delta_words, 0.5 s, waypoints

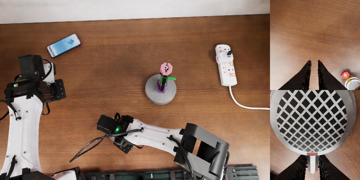R -34 887 115, 1 100 0, 59 0 80, 18. L -294 729 268, -7 94 33, 98 -1 22, 15. Camera 906, -1 94 35, 100 1 0

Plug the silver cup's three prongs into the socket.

R right 10 up 62 away 17 tipnear 1 cw 3 tipleft 9 close 14 L right 0 tipaway 0 close 1
